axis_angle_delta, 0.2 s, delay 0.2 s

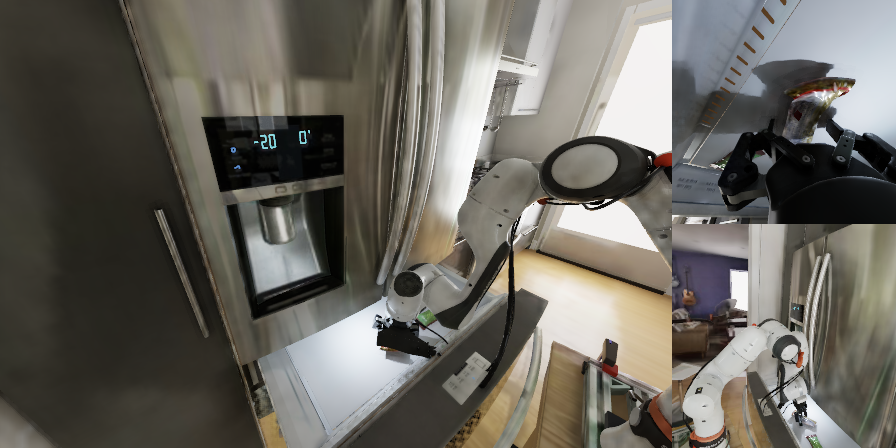R 553 31 -181, 22 -26 -94, 84 53 5, 84. Camera 265 549 514, 67 -61 -41, -68 -73 -3

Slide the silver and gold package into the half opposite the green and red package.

position: 0.3 0.7 0.1; rotation: -0.11 0.05 0.99 4.4; gripper: 8.4
